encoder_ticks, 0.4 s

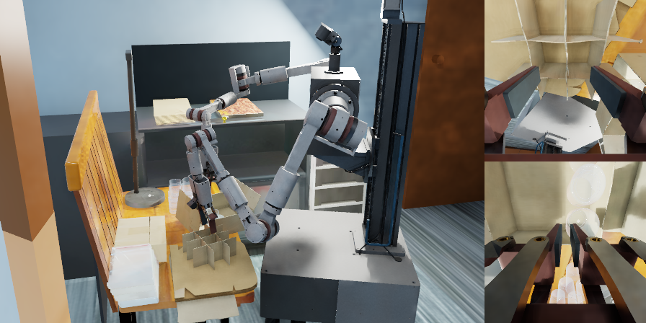R joints -12 96 0 -61 79 84 -59, 481 8 109, 2 2 -100, 79 61 2, 10. L joints -113 -79 113 -120 -40 137 -84, 402 337 126, -14 -10 -98, 61 -80 -1, 62. Camera 80 1769 897, 13 -93 -34, -99 -14 0
1917,3145,2043,1352,2948,3006,1373,10,767,1145,3332,684,1594,3606,1092,62

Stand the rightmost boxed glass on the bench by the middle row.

1895,3150,2033,1369,2934,2986,1367,24,769,1147,3334,684,1595,3603,1095,62
